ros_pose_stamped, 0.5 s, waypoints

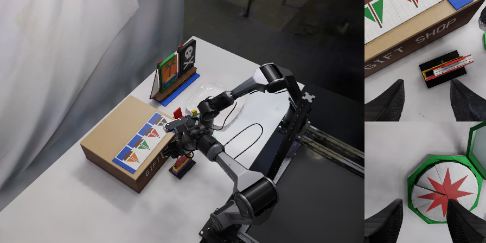R 263 24 50, 4 -8 -100, 40 -91 9, 43. L 264 208 200, 42 -15 -90, -44 -90 -6, 47. Camera -109 693 1158, 36 -49 -79, -81 -59 0
right_pose: {position: {x: 0.2632, y: 0.0241, z: 0.0497}, orientation: {x: 0.978, y: 0.203, z: 0.012, w: 0.045}}
right_gripper: {position: 0.0433}
left_pose: {position: {x: 0.2642, y: 0.2076, z: 0.2003}, orientation: {x: 0.947, y: -0.225, z: 0.228, w: 0.024}}
left_gripper: {position: 0.0472}

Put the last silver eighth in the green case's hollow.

right_pose: {position: {x: 0.2643, y: 0.0256, z: 0.0528}, orientation: {x: 0.978, y: 0.203, z: 0.014, w: 0.043}}
right_gripper: {position: 0.0457}
left_pose: {position: {x: 0.2640, y: 0.2077, z: 0.2005}, orientation: {x: 0.947, y: -0.225, z: 0.228, w: 0.024}}
left_gripper: {position: 0.0465}
